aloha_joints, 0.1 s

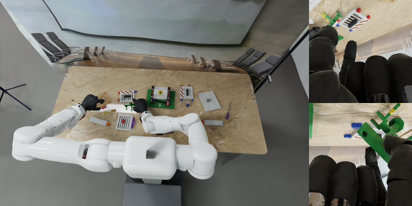R joints -37 -87 -24 -66 11 37 -51, 471 161 66, 24 78 -58, -95 6 -31, 24, tips 8 -129 187, 11 -163 188, -3 -130 114, 11 -124 105, 25 -126 96. L joints 94 19 -48 -108 19 -11 41, 381 359 210, 8 -44 -90, 97 -18 17, 24, tips -14 140 200, -13 162 187, -25 138 99, -4 131 97, 12 130 94. Camera -166 -34 1308, 47 3 -88, 5 -100 -1
[1.641, 0.328, -0.832, -1.881, 0.333, -0.191, 0.710, 0.23, -0.014, 0.140, 0.200, -0.013, 0.162, 0.187, -0.025, 0.138, 0.099, -0.004, 0.131, 0.097, 0.012, 0.130, 0.094, -0.637, -1.513, -0.420, -1.149, 0.196, 0.650, -0.893, 0.24, 0.008, -0.129, 0.187, 0.011, -0.163, 0.188, -0.003, -0.130, 0.114, 0.011, -0.124, 0.105, 0.025, -0.126, 0.096]

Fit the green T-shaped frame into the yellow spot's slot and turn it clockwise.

[1.641, 0.328, -0.832, -1.881, 0.333, -0.191, 0.710, 0.25, -0.013, 0.141, 0.200, -0.013, 0.161, 0.187, -0.025, 0.138, 0.099, -0.004, 0.131, 0.097, 0.012, 0.130, 0.094, -0.638, -1.530, -0.422, -1.135, 0.194, 0.659, -0.893, 0.19, 0.009, -0.130, 0.187, 0.011, -0.162, 0.188, -0.003, -0.130, 0.114, 0.011, -0.124, 0.105, 0.025, -0.127, 0.096]
